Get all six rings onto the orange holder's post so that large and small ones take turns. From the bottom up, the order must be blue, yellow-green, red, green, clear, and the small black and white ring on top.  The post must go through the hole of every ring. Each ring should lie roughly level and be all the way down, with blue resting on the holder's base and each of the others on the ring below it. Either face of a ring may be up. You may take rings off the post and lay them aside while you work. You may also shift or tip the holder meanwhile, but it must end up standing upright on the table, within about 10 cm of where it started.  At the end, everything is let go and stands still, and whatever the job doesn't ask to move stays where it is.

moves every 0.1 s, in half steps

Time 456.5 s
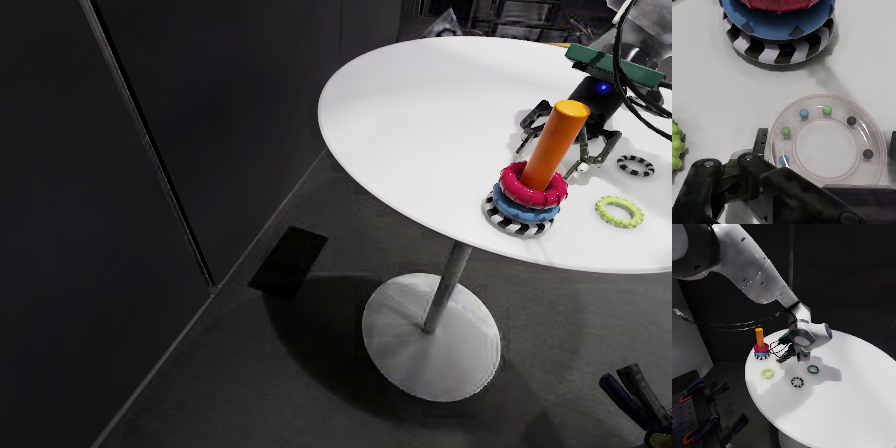C547 R590602377444570457439499579089e635479313

R503504501
R504504499
R501500497
hold
hold
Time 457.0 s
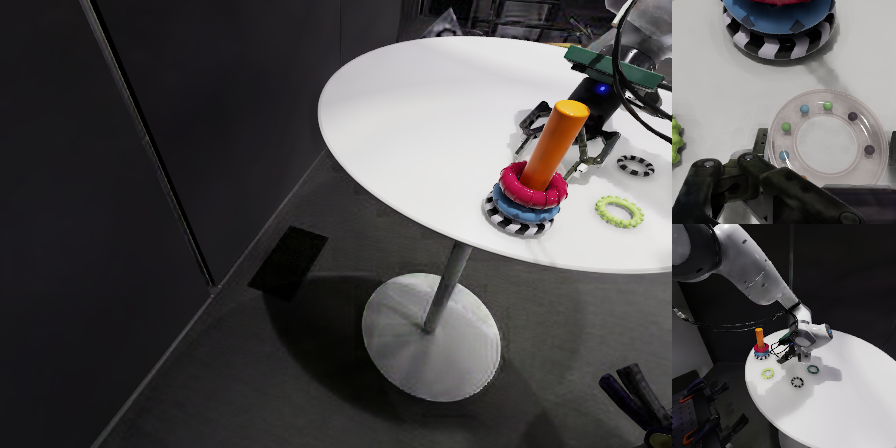C547 R590603377444571457438499579089e636480313

hold
hold
hold
hold
hold
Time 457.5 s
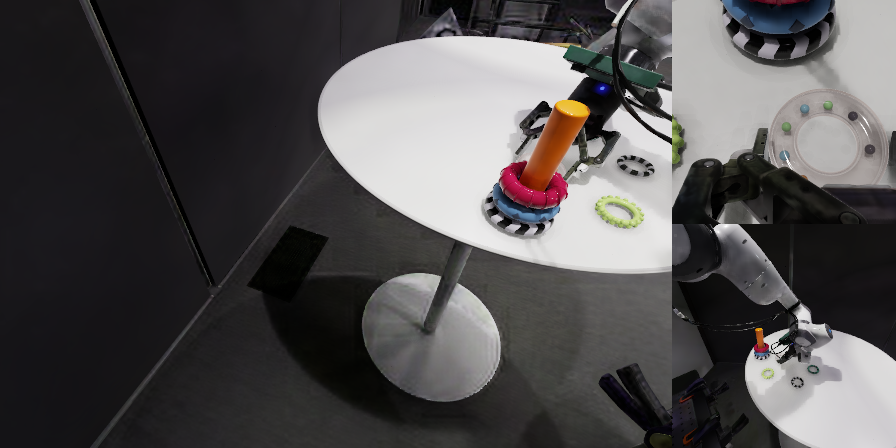C547 R590603377444571456438500579089e636479313

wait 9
R511482507
R522466513
R527440510504500494500
R528420501507500491500
R506430468512500485500
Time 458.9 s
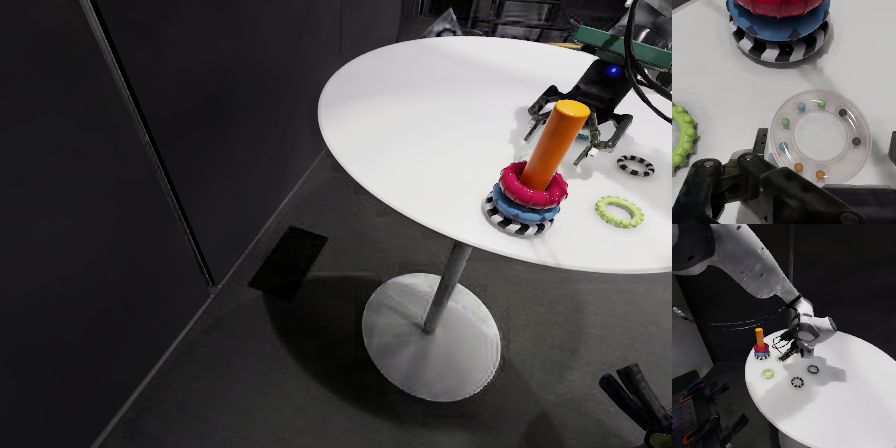C547 R593595379446573457438500578089e636475311

R484448438515500482500
R470472422516502479500
R470490422514502480500
R482496430513502483500
R493498443512502485500
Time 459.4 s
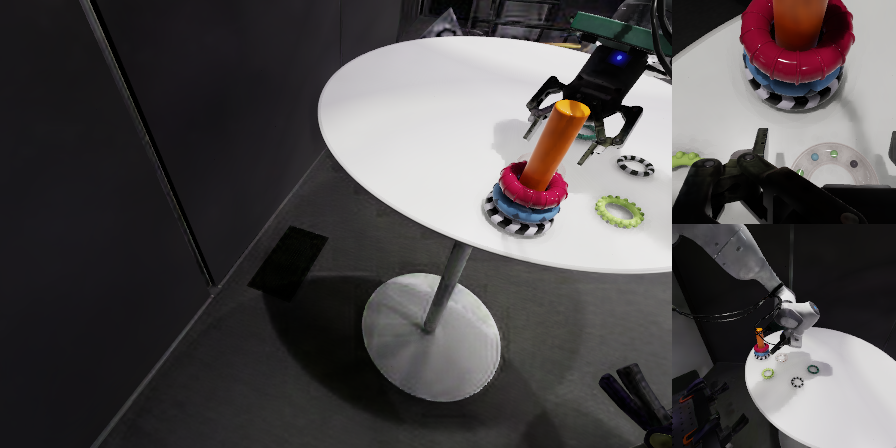C547 R586589369454580462437501578089e631461301

R502498457512504487500
R503498467511504490500
R503498473509502490500
R503498478510502492500
R502498480508502493500
